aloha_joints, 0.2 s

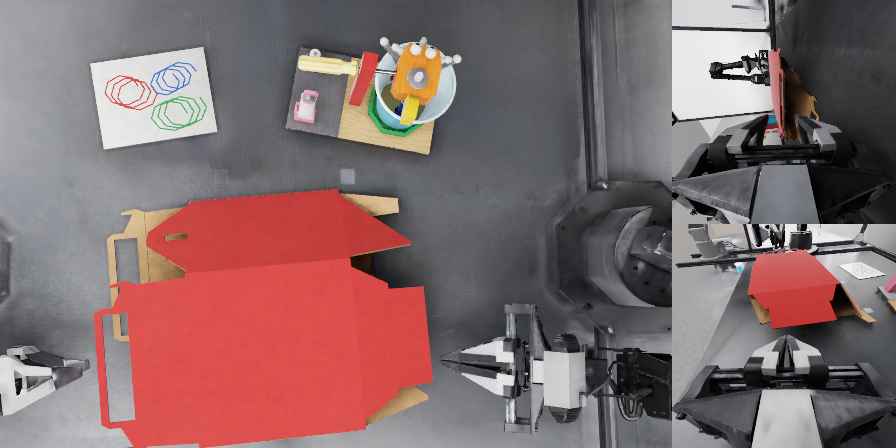R joints 65 10 73 71 -66 -7, -126 -205 60, 3 93 -38, 100 -4 -3, 0. L joints -85 13 74 90 80 -87, -123 244 89, 8 -98 -17, -1 17 -98, 46. Camera 1 -9 867, 6 -7 -100, -2 -100 7
[-1.483, 0.231, 1.298, 1.569, 1.393, -1.515, 0.81, 1.132, 0.173, 1.266, 1.233, -1.155, -0.129, 0.00]

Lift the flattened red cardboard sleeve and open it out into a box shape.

[-1.291, 0.224, 1.282, 1.757, 1.381, -1.490, 0.83, 1.132, 0.185, 1.271, 1.238, -1.163, -0.139, 0.00]
